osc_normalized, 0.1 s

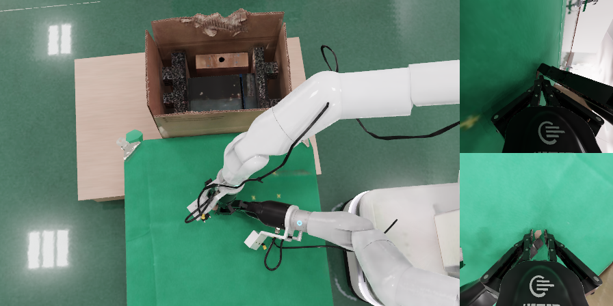R 534 -101 19, 22 15 -96, 57 -82 0, 30. L 513 -115 14, 82 -30 -48, 45 -16 88, 0. Camera 497 59 1327, -2 -24 -97, -100 6 0

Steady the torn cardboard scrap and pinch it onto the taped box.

[0.000, -0.003, -0.008, 0.000, 0.000, 0.000, 0.41, -0.004, 0.004, -0.007, 0.000, 0.000, 0.000, 1.00]
